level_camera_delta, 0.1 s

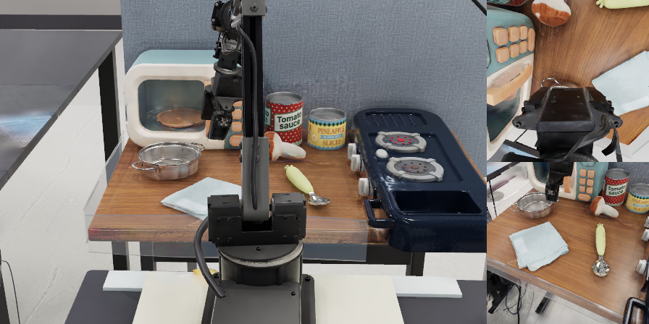R -47 407 1120, -21 96 17, 22 21 -95, 51. Camera 495, 0 39 92, 100 0 0

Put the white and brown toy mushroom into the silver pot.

R567511522496518490500
